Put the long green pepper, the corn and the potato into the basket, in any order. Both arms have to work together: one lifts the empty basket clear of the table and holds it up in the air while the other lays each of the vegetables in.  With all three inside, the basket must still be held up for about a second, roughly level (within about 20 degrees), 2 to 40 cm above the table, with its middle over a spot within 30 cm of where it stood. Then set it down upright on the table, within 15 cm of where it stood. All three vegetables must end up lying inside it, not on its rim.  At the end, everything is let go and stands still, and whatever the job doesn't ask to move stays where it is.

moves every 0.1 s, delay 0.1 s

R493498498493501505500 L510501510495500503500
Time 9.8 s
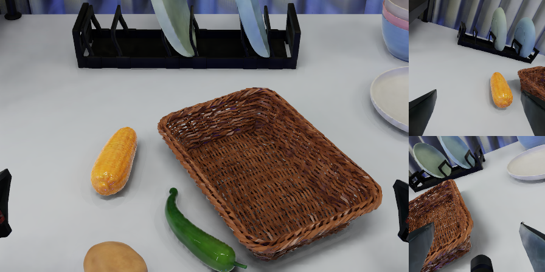C539 R560612367476521595590541514085 L438607370525515596592466482085

R485497496486502509500 L521501520490500507500
R482495496477507516500 L528495531486499512500
R482496495471511520500 L531492537482499516500
R482498495467515522465 L533499538477500518491
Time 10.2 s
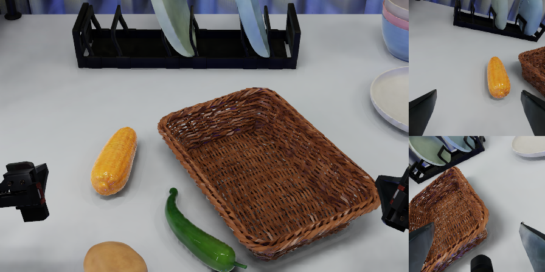C539 R553610366473537589584555502085 L448609377525536590595473485085

R482501494466517521465 L532507534473501519491
R483504493465520519479 L531514531473502518494
R483504493465521518500 L530517529474503517500
R482505492467522515500 L523516522480502513500
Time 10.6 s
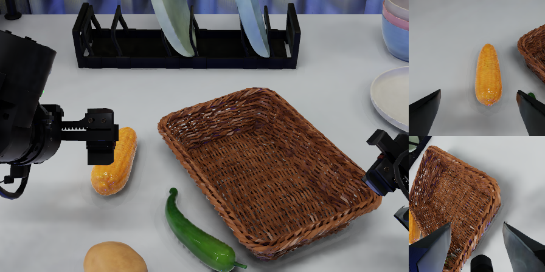C539 R546610364476566571564566461051 L462611391516567572599491487076

R480506491469521513500 L517513516487502509500
R483507491476517509500 L507508507493500505500
R487506493483513506500 L502503503497500502500
R494503495491507503500
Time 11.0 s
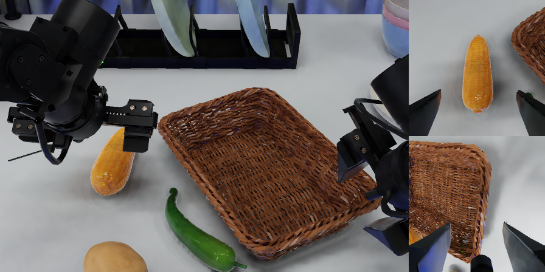C539 R538611362478584550542554428051 L468615396511579561599498485076

R498501498496504501500
hold
hold
hold
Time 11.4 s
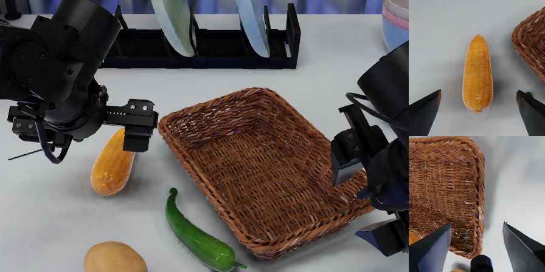C539 R537612361478586547538552423051 L468615396510579560599498485076

hold
hold
hold
hold
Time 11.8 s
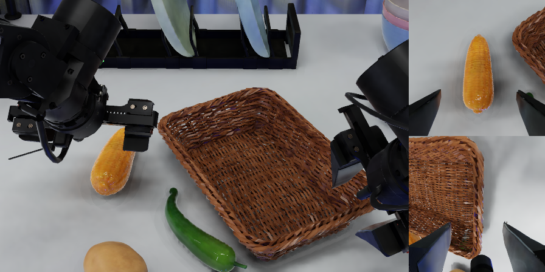C539 R537612361479586546538551423051 L468615396510579560599498485076

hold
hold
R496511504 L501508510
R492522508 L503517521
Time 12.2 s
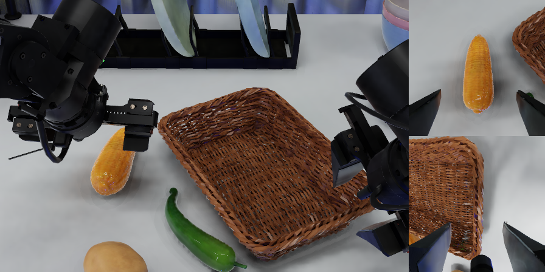C539 R537612361479586546538551423051 L468616397510579560599499486076

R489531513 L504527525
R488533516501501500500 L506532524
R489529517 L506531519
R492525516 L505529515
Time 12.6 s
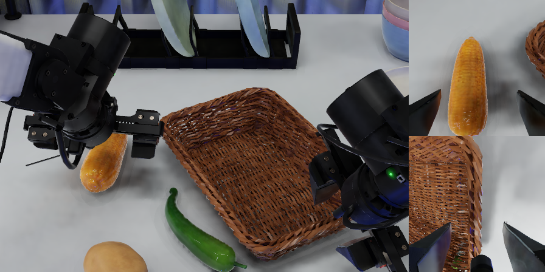C539 R534624366481587545538549422051 L469626406508580560599500487076

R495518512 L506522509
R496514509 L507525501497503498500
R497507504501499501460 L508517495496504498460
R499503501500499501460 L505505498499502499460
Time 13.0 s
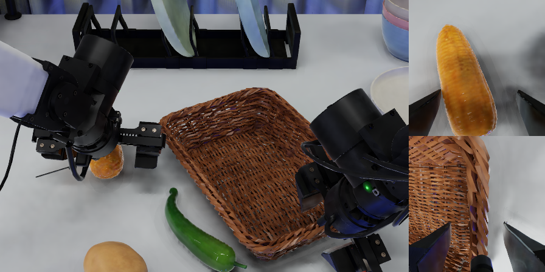C539 R532630370481586547537550422043 L468634410508579561599500487069

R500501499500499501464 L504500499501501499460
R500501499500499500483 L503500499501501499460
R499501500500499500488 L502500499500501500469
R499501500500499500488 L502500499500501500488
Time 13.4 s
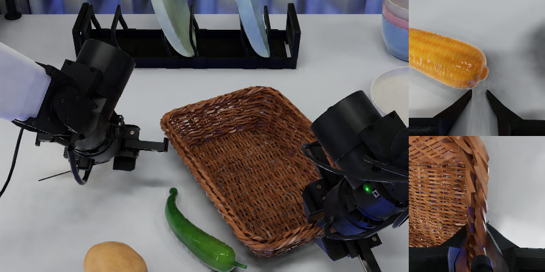C539 R532630370481586546537550422013 L469634409509579561599499486006

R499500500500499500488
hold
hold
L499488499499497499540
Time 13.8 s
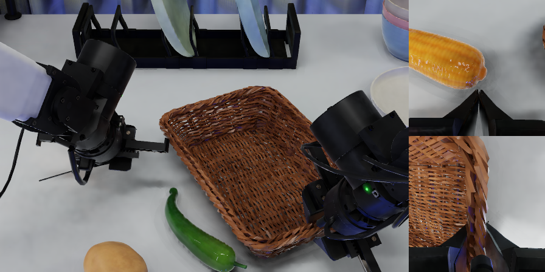C539 R532630370480586546537550422013 L470634409509579560599499486000

L498476499498493499540
L496472501496479497540
L493477502494466496540
L490486502494457496532
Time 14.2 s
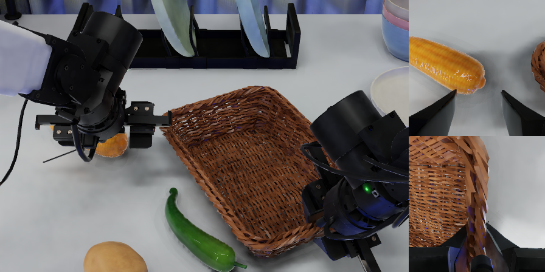C539 R532630370480586546538550422013 L470625411503580560600496500051

L487490502495454496517
L486491503499453497500
L486490504502453499500
L485490506505456501500
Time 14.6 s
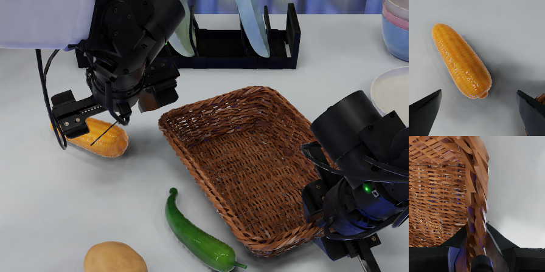C539 R531630370480586546538550422013 L469620414478583552585490552075

L484490506506459502500
L485492505506468502500
L486494504505476503500
L489497501502487503500
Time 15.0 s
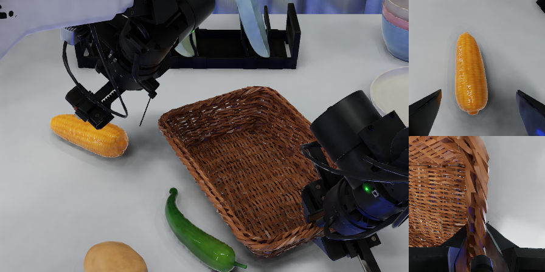C539 R531630370480586546538550422013 L466616418458580544555484582075

L491500499501494503500
L493501498500497503500
L494500499500498503500
L494500499500499503500
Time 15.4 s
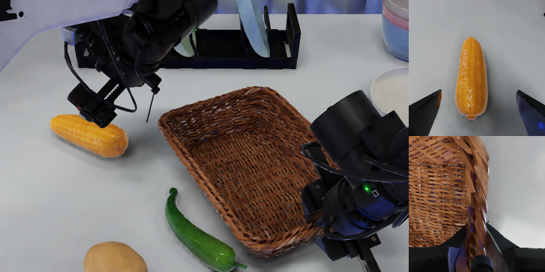C539 R531630370480586546538550422013 L465615418455579542548482586075

L494500499499499503500
L496501499499499503500
L497500499
hold
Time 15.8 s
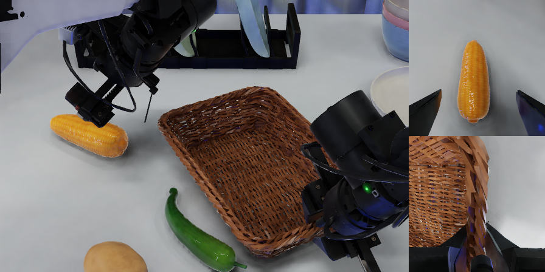C539 R531630370480586546538550422013 L464615418453578541548484586075

hold
hold
L495510504
L490521507500499500500
L486530511
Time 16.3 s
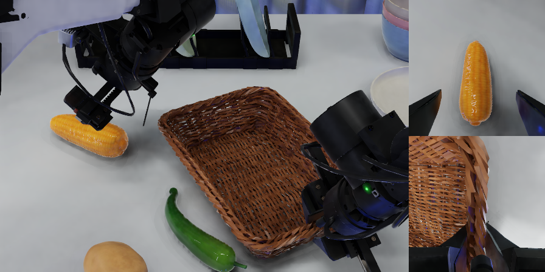C539 R531630370480586546538550422013 L462618418452578540547485587075

L487534513
L490531512
L493527511
L496519509
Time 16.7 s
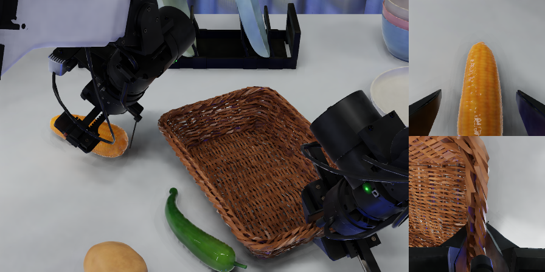C539 R531630370480586546538550422013 L457629422451578539546485587075

L498515506
L500509503500501499460
L501505502500501499460
L502502501500501499460
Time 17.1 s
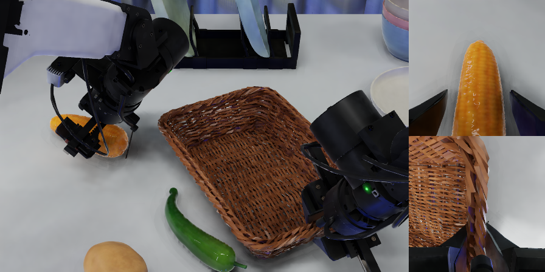C539 R531630370480586546538550422013 L455633424451577540546484587053

L502502500499501499460
L502502500499500499460
L502502500499500499460
L502501500500500499460
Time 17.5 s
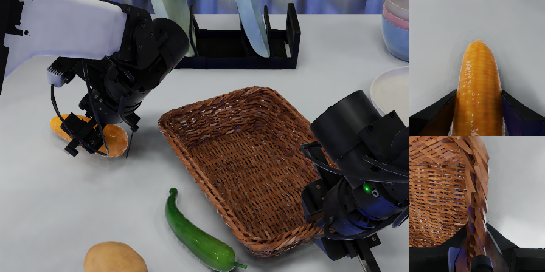C539 R531630370480586546538550422013 L455633424451577540547484587043

hold
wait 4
R501492501 L504485500499501499490
R501484502 L508469500498502499490
R502475512501495501490 L509455502493514500490
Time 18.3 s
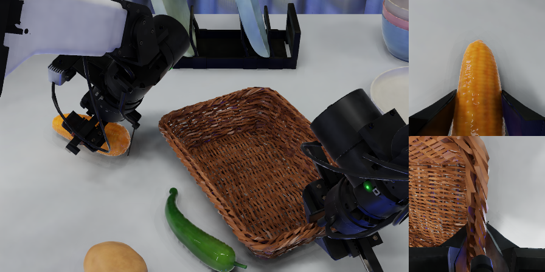C539 R532630369481587545539549422012 L457632424453579539547484587043

R501469523502490502490 L508450501487525500490
R501473531502484503490 L509453501484535499490
R501482533502480503490 L507458501485539499490
R501490533502478503490 L510463501488542499490
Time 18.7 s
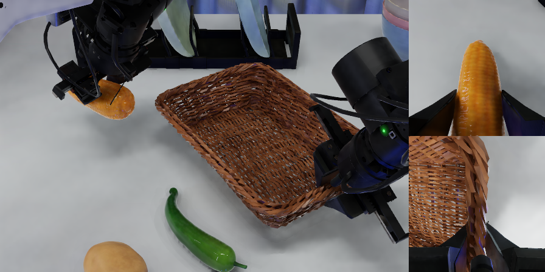C539 R535622377477588542547548426013 L462616424469587539571494570043

R500491534502476503490 L513464502492544498490
R498491534502475503490 L515466503495545498490
R496491533503474504490 L516467504498546498490
R495492532503474504490 L520471504501547498490
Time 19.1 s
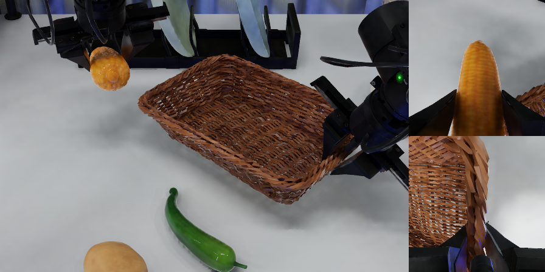C539 R538620390467588533565547440013 L468604424495592538597495524043

R494492532502474504490 L523474504503547497490
R493493532502475504490 L527479505505546497490
R493494531501475505490 L529485507507546497490
R492495531501476505490 L531494506509545496490
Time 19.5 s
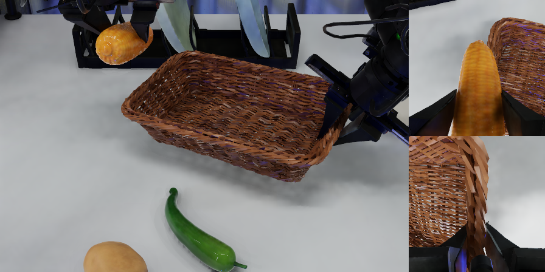C539 R539620402459589522580546461013 L477596425521591536594490468043

R492495532501477506490 L532497506512545495490
R491495531501479506490 L534499508516544493490
R491495530500481506490 L535501509519543492490
R491495522499486506490 L536506508521541492490
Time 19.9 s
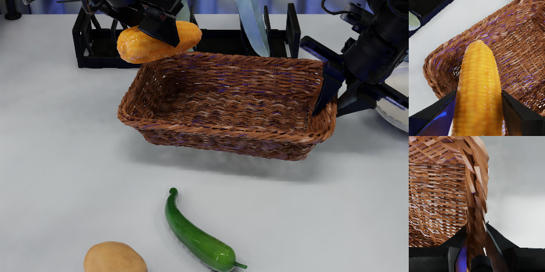C539 R539620416455588511587547483012 L489597425546585528563491423043

R491496515499490506490 L537509508523539491490
R491495506499495506490 L540515507522536491490
R491495502500498507490 L542518506521534491490
R491495500500499507490 L541523504512523496490
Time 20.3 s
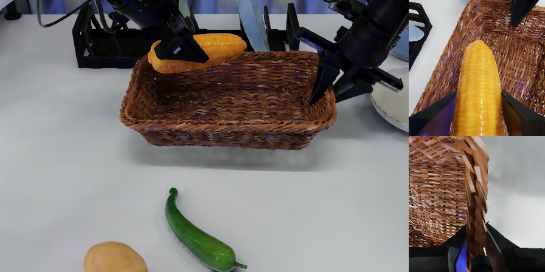C539 R539620421454589505588546492013 L501604427565573520522507403043

R491495501500499507490 L537526503504512500490
R491495501500499507490 L527520502501504501490
R491495501500500507490 L518515502
R492497501500500505490 L509504505
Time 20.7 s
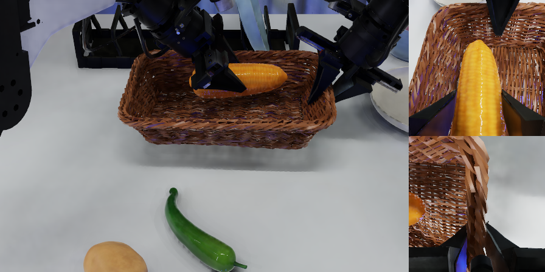C539 R538619421452588505587548492013 L514614426568572511506510401043

R495498501 L503498507
R498499501 L501495505
R498500500 L501496504
L501497504
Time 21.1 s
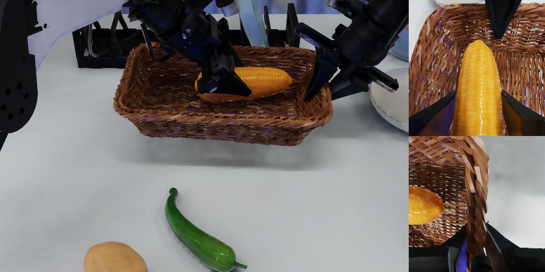C539 R537619421449586505586551493013 L515615426568572512506511401043

L501496504
L500497503
L500498502
hold
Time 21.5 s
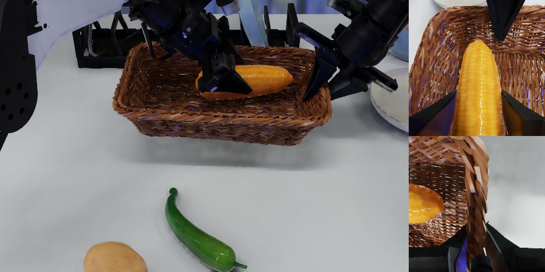C539 R537619421449586505586551492013 L515615427568572513506512401043

hold
hold
hold
L500499500500500500515
L500499500500500500515
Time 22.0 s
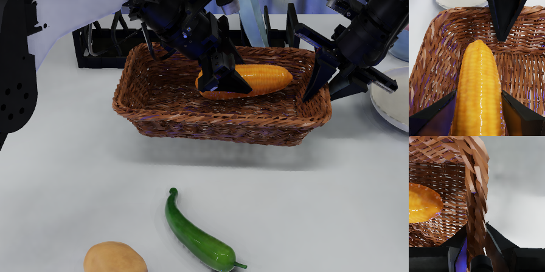C539 R537619421449586505586551492013 L515615427568572513507512401043

L496489499500500500513
L492480498
L486468489498498501500
L483462480496497501500
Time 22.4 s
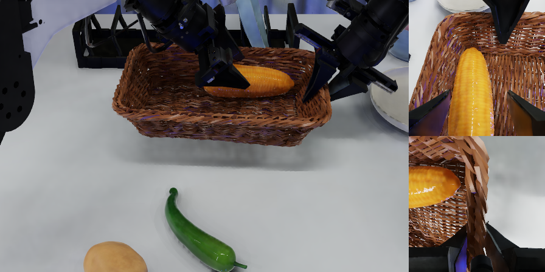C539 R537619421449586505586551492013 L513610427568572514508512401056

L486470469490488505491
L488484463484479509491
L492497461481471511494
L495502461481467511500
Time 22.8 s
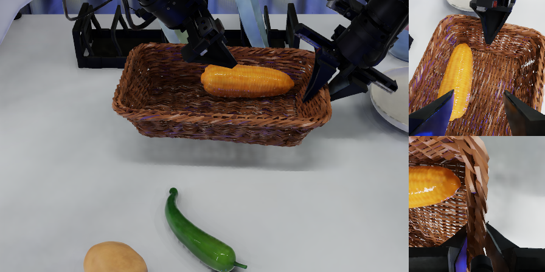C539 R537619421449586505586551492013 L508599417561578517525502403048

L494503465483464511500
L492503467484462511500
L492503469487460510500
L492504469489459510500
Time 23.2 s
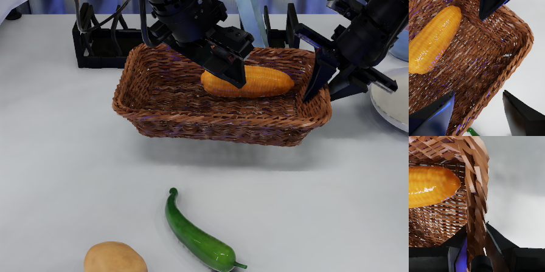C539 R537619421449586505586551492013 L507599403541589522564490424048

L491506470492458509500
L491508470493457509500
L491509471497456509500
L490510472499456509500
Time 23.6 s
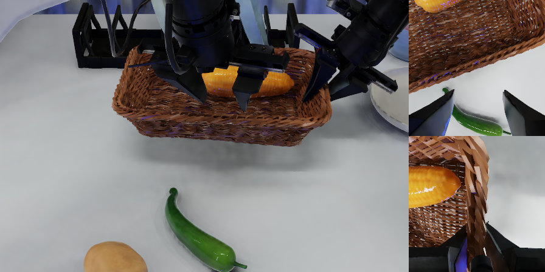C539 R537619421449586505586551492013 L506602392518595527594492466048

L490512472502457508500
L490514473505457508500
L489519473507458508500
L488521472509458507500
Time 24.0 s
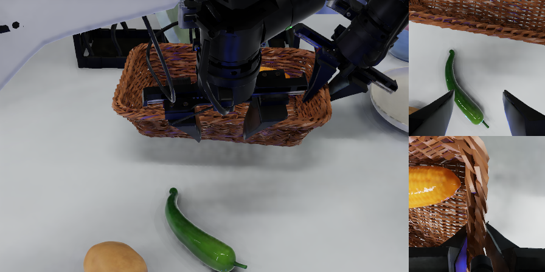C539 R537619421449586505586551492013 L505606382495595532599500516048

L489522472511462506500
L489522473513465506500
L490518480511474506500
L490514485509482505500
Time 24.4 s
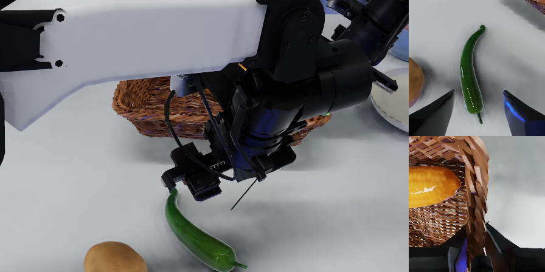C539 R537619421449586505586551492013 L503614371475590536582500557048

L491507494505491504500
L492502499503496504500
L493499501502499504500
L493499501501500504500
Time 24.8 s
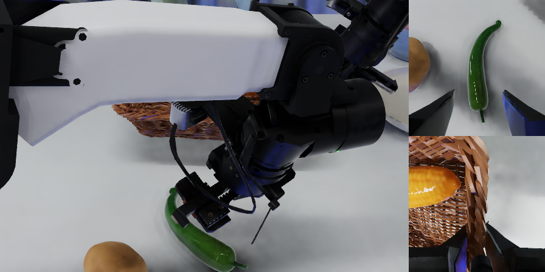C539 R537619421449586505586551492013 L503617368470588536574498567048

L494499501501501504500
L494499501501501504500
L495499501501501503500
L497500500
